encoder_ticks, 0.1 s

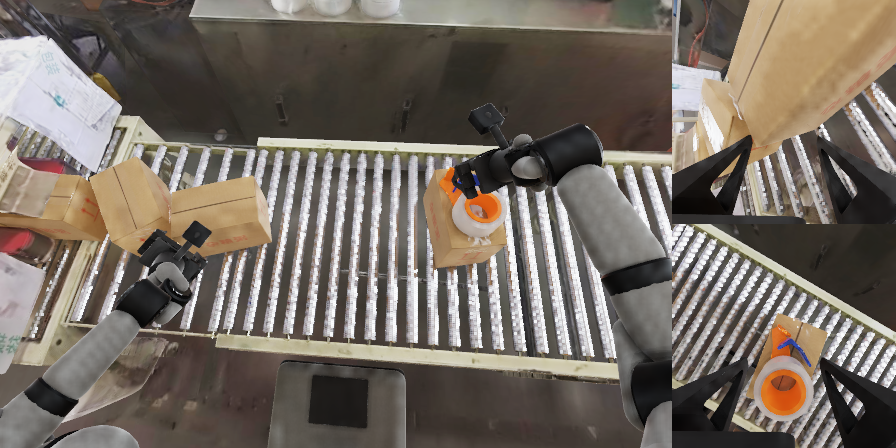R joints -43 44 -33 -85 37 61 -25, 570 -273 258, 39 21 -90, 49 -87 1, 88. L joints 15 67 -7 -127 18 50 12, 429 365 132, 67 28 -69, -36 -69 -63, 79. Camera 200 -41 848, 39 6 -92, 6 -100 -4
1553,2545,1678,1082,2468,2741,1759,88,2222,2806,1971,601,2252,2614,2184,79

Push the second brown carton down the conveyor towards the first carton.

1553,2545,1678,1082,2468,2741,1759,90,2186,2709,1923,684,2141,2593,2147,80
